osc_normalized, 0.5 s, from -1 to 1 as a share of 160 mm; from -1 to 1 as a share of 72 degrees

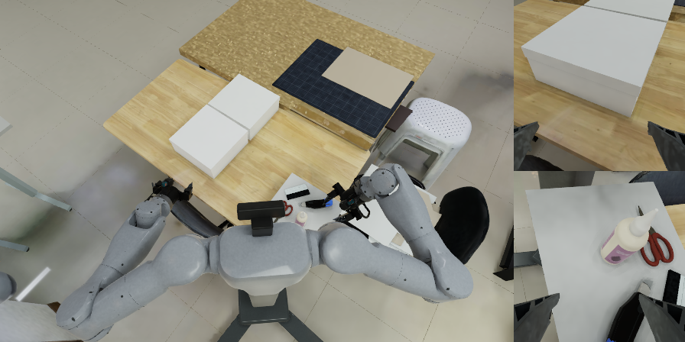R 186 -257 218, -7 56 -83, 82 50 27, 61. L 358 297 178, 78 -23 -58, -28 -96 1, 83. Camera -182 18 1267, 47 -2 -89, -7 -100 -2

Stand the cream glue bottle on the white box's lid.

done
